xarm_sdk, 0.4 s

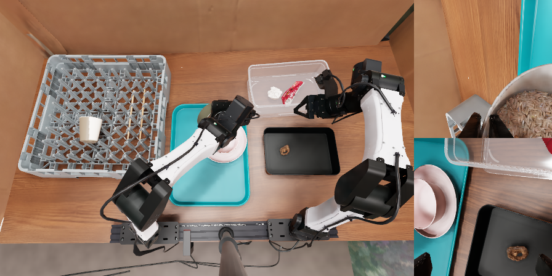R 359 -273 212, 23 49 -84, 18 -87 -46, 68. L 409 -1 166, 75 7 -65, -66 11 -75, 8. Camera 38 30 914, 32 2 -95, -3 -100 -3
right.set_servo_cartesian([358.7, -272.8, 212.2, -151.4, -16.8, 2.8])
right.set_gripper_position(616)
left.set_servo_cartesian([408.6, -0.9, 165.7, -131.1, 7.2, -91.0])
left.set_gripper_position(77)

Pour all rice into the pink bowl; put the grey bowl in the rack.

right.set_servo_cartesian([358.9, -273.0, 212.1, -151.4, -16.8, 2.8])
right.set_gripper_position(620)
left.set_servo_cartesian([392.1, -6.2, 166.5, -121.6, 18.5, -87.7])
left.set_gripper_position(0)
